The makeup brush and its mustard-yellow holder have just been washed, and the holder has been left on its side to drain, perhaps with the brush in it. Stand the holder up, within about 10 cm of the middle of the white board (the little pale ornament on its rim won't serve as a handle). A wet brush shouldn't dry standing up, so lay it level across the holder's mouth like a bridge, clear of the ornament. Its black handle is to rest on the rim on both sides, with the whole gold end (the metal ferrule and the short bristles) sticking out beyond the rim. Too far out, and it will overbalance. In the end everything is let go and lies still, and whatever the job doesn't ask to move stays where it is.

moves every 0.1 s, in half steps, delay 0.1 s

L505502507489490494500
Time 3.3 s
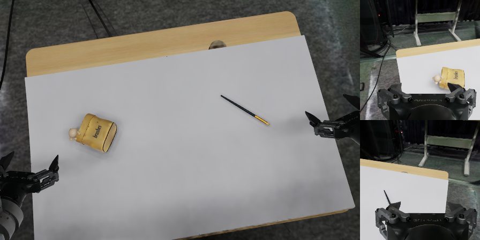C572 R585749343464558573590502543103e625685202 L419749314508560580600497492102e431684167

L512502514480480487500
L523490525480480485500
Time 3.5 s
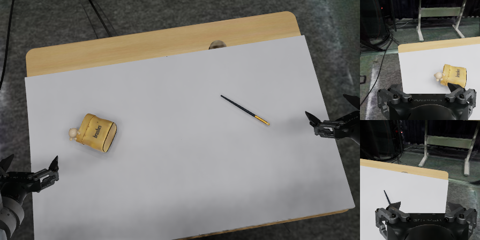C572 R585749343464558573590502543103e625685202 L418751313506564577600496496102e432685168

L521492523480480485500e411474544
L517492523478480487500
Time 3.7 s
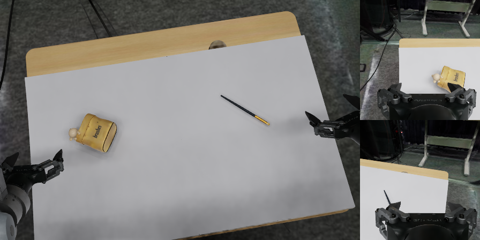C572 R585749343464558573590502543103e625685202 L421751315504570572599489505102e433688172

L516502514473480488500e360432573
L520504515474480486500e399452583
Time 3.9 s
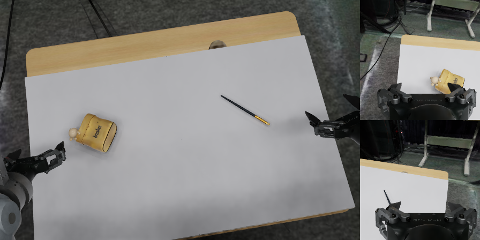C572 R585749343464558573590502543103e625685202 L422750318502576565597483517102e416681179

L516502516475480488500
L512502518475480488500
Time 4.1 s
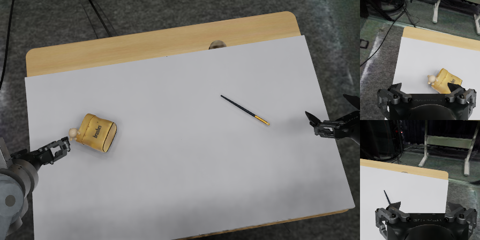C572 R585749343464558573590502543103e625685202 L425750320502582558594480526102e407677187

L515500520476480486500e473498579
L507500521477478489500e485506575
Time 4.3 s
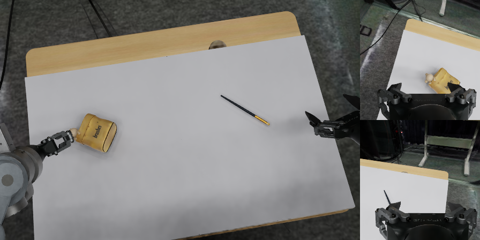C572 R585749343464558573590502543103e625685202 L427751321502587550591477536102e404678195

L509502520478478487500
L514502518478478487500
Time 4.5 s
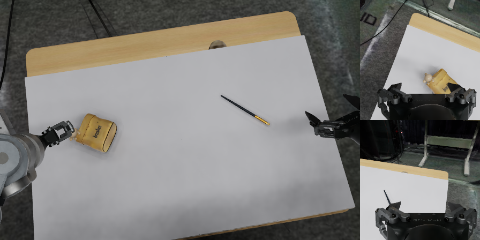C572 R585749343464558573590502543103e625685202 L428751323503591542586477545102e404679203

L511502520478478487500e497502576
L513502520476478484500e487486579
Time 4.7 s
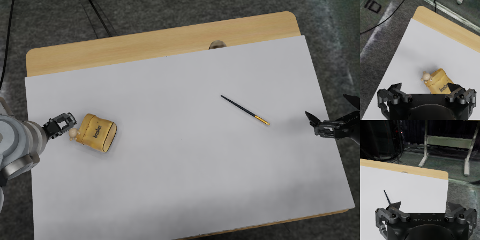C572 R585749343464558573590502543103e625685202 L430751324505594534581476554102e405681210

L501504518475478488500
L507504519476478486500
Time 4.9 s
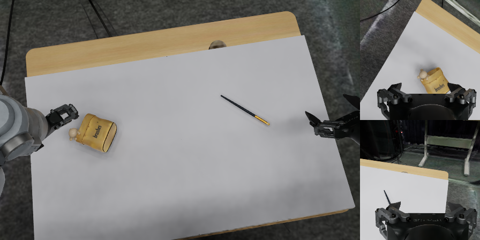C572 R585749343464558573590502543103e625685202 L431751326508596526575477562102e404680218

L514504518476476484500e500488571
L509504520476476486500e492476570
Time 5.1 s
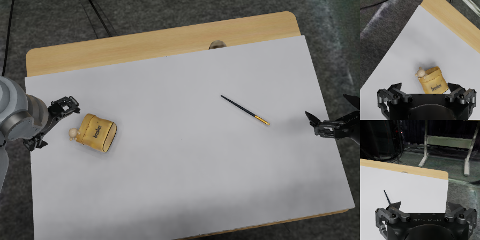C572 R585749343464558573590502543103e625685202 L434751328512598518568479570102e406681226

L504506515475478488500
L510506516476476486500
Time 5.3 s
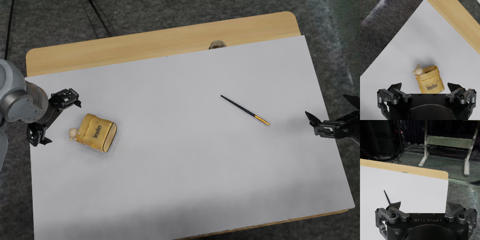C572 R585749343464558573590502543103e625685202 L435751330515598511561482577102e405679233

L512508516474476486500e499470566
L510512516474476486500e491458565
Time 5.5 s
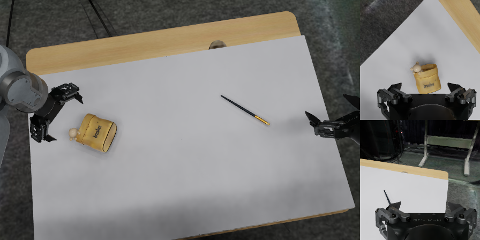C572 R585749343464558573590502543103e625685202 L437751331521598503553486583102e407678239

L500520512475476488500
L502530502481482491500
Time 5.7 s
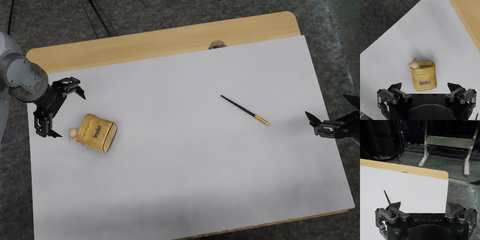C572 R585749343464558573590502543103e625685202 L439751333525597498548489587102e406674245

L505530497487490494500
L505524495491492495500
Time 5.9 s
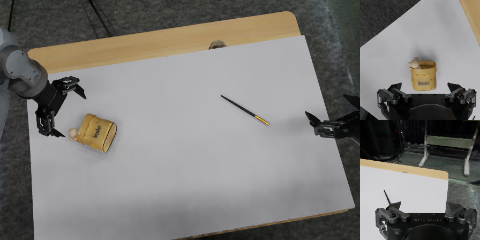C572 R585749343464558573590502543103e625685202 L439755334529595493541495591102e408673249

L504518499492494497500
L502516498494494497500
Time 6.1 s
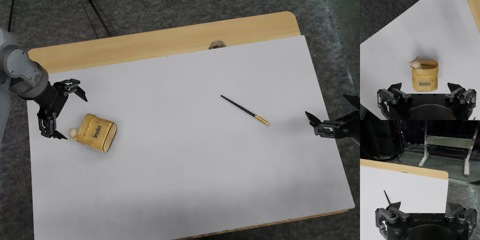C572 R585749343464558573590502543103e625685202 L440757333531595490538497592102e409673251

L504514501494494497500
L504516499494494497500
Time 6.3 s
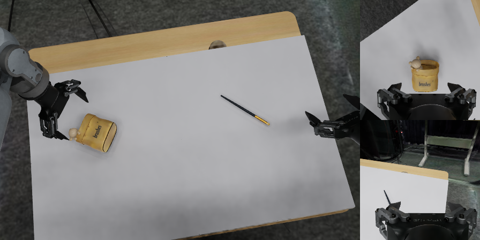C572 R585749343464558573590502543103e625685202 L440758333532594489537498593102e410674252

L506514499494496497500
L502510498
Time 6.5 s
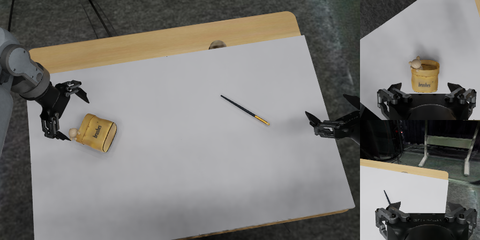C572 R585749343464558573590502543103e625685202 L441760333533594488535500594102e411674253

L500504500
hold
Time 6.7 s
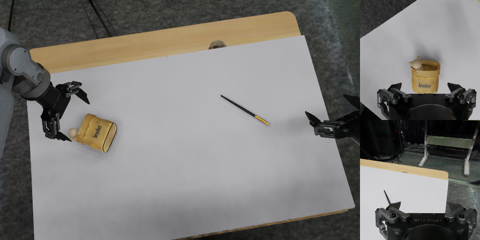C572 R585749343464558573590502543103e625685202 L441761333533593487534501594102e411674253

hold
hold
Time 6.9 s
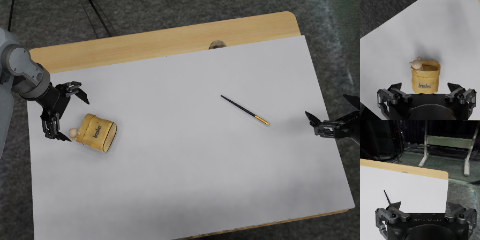C572 R585749343464558573590502543103e625685202 L441761333533593487534501594102e411674254

L514528498
L525550497
L527556492
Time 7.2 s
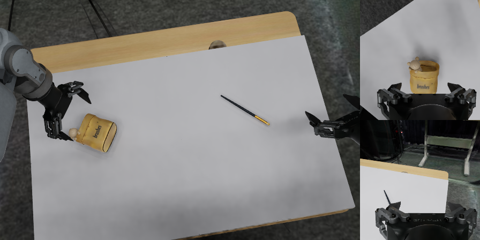C572 R585749343464558573590502543103e625685202 L443764334533593488534500594102e412675254

L511532493
L507524495
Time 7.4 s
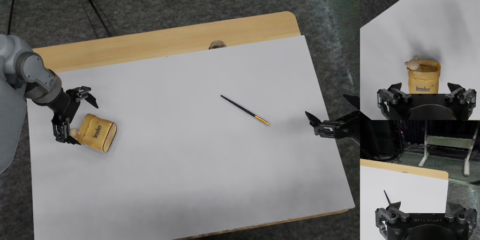C572 R585749343464558573590502543103e625685202 L445769333534593487535500594102e414677254

L507528497
L509530493
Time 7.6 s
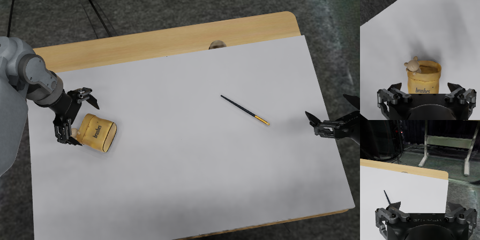C572 R585749343464558573590502543103e625685202 L446771333534593488534500594102e415677255

L507526493
L505520495
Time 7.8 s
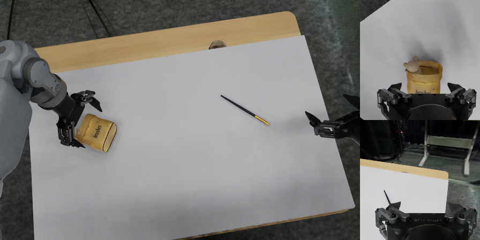C572 R585749343464558573590502543103e625685202 L447773332534593487534500594102e416678255

L505518495
L503516496
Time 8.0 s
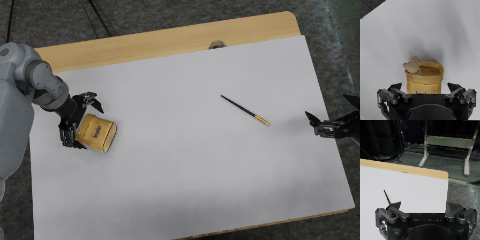C572 R585749343464558573590502543103e625685202 L447775332534593487534500594102e417678255

L505516497
L505516497
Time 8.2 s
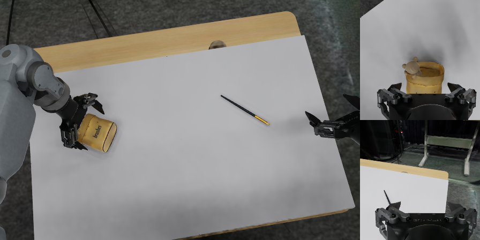C572 R585749343464558573590502543103e625685202 L448776332534593487534500594102e417679255

L503512496
L501506496
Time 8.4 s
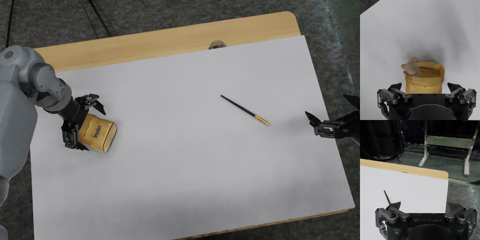C572 R585749343464558573590502543103e625685202 L448778332534593487534500594102e418679255

L500504498
hold
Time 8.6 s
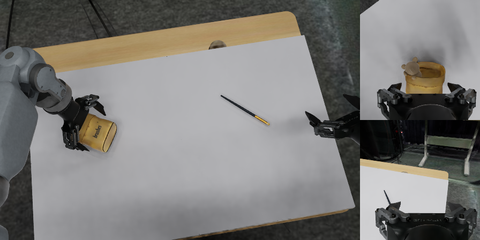C572 R585749343464558573590502543103e625685202 L448778332534593487534500594102e418679255

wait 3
L498502498502500500495
L500500498502500500495
L498498500500500502493
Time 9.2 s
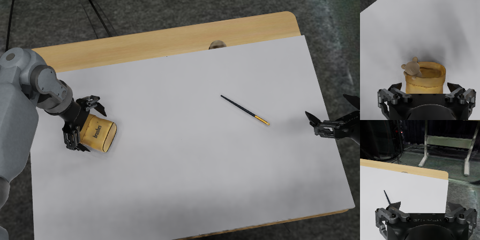C572 R585749343464558573590502543103e625685202 L449779331534593488535500594100e418680255

L498498502500500502493
L498498502500500500493
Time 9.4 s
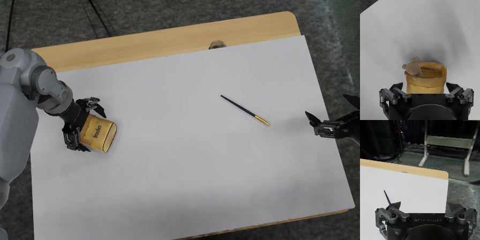C572 R585749343464558573590502543103e625685202 L448779331533594488534500594096e418680254

L500498502500500500493
L500498502500500500493
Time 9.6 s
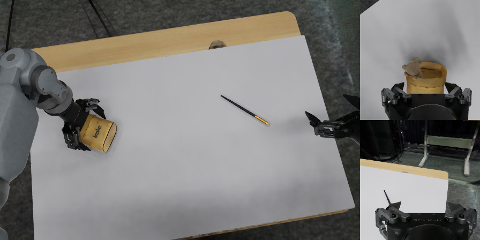C572 R585749343464558573590502543103e625685202 L448779331533594488535500594091e418680255

L500498502500500500493
L500498502500500500493
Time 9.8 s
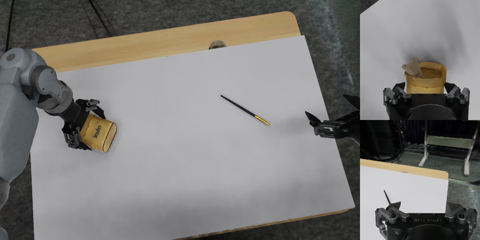C572 R585749343464558573590502543103e625685202 L448779331533594488535500594086e418680255

L500498502500500500493
L500498502500500500493
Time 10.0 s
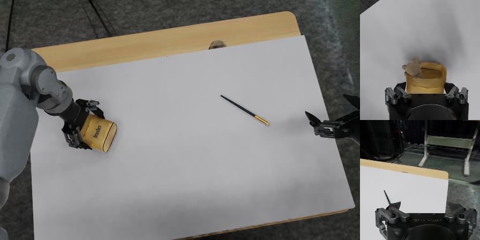C572 R585749343464558573590502543103e625685202 L448779331533594488534500594082e418680255

L500498500500500500493
L500498500500500500493
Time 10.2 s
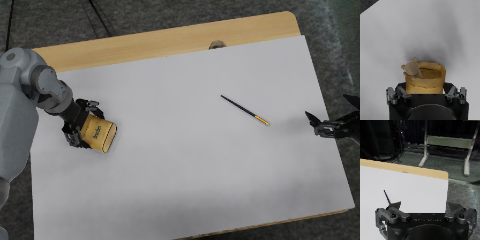C572 R585749343464558573590502543103e625685202 L448779331533594488534500594079e418679255

L500498500500500500495
L500498500500500500495
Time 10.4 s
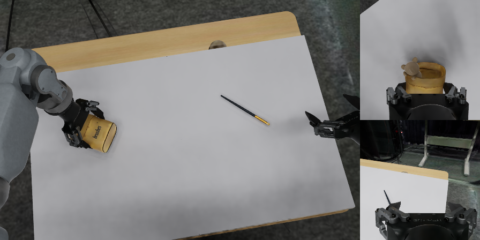C572 R585749343464558573590502543103e625685202 L448779331533594488534500594079e418679255

L512460500510508503506
L526424502517514508500
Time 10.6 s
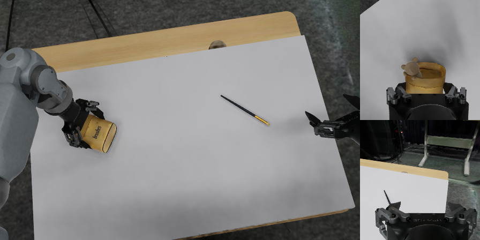C572 R585749343464558573590502543103e625685202 L448779331533594487535500594079e418679255

L539428508527520510500
L550450507531524510500
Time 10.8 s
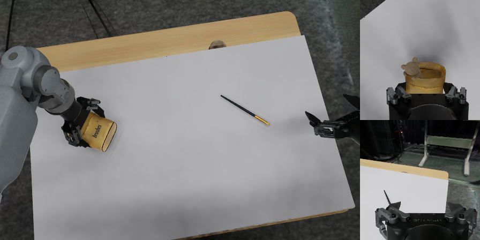C572 R585749343464558573590502543103e625685202 L450770331528596493540495592079e413679249

L545478498531524512500
L544488500531524512500
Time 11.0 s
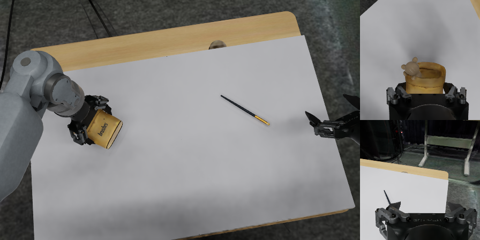C572 R585749343464558573590502543103e625685202 L454767332523597502548487587079e410679245

L541494498529524512500
L541494498529524510500
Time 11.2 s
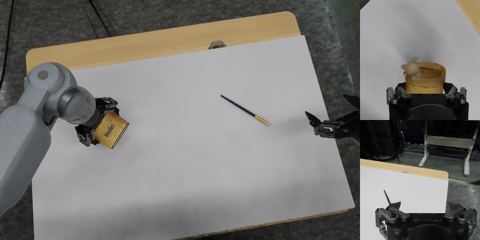C572 R585749343464558573590502543103e625685202 L457766332519598508554482583079e409679242

L541494498529524510500e484494473
L541494498529522512500e485494476
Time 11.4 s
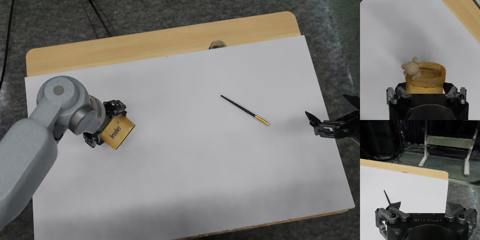C572 R585749343464558573590502543103e625685202 L461766332515597520563475573079e407679238

L541494498529522512500
L541494496529524512500
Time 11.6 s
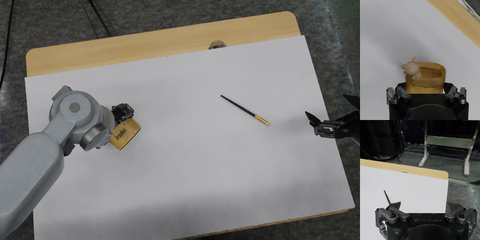C572 R585749343464558573590502543103e625685202 L465766333512595529570471565079e406678236

L539496495529524512500
L541496498529522510500
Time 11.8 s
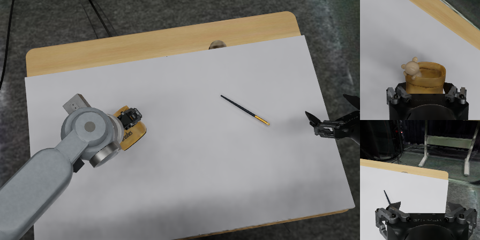C572 R585749343464558573590502543103e625685202 L467766333510593536575469558079e405678234

L541496496527522510500
L539496495527522512500
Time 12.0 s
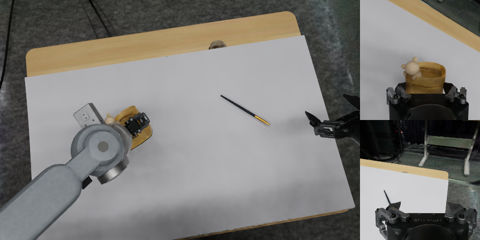C572 R585749343464558573590502543103e625685202 L472765333510588547583467545079e405679231

L539496497529522512500
L539498495527522512500
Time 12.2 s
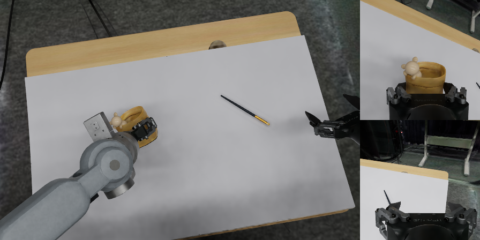C572 R585749343464558573590502543103e625685202 L476765333509583556588467535079e405679230

L537498495527522512500
L537496497529522512500e507512479
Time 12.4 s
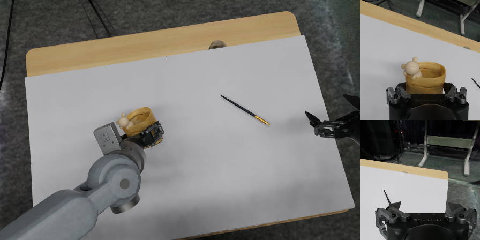C572 R585749343464558573590502543103e625685202 L479764333510577563592468524079e405680228

L537500493527522512500e509514479
L539502493527522512500
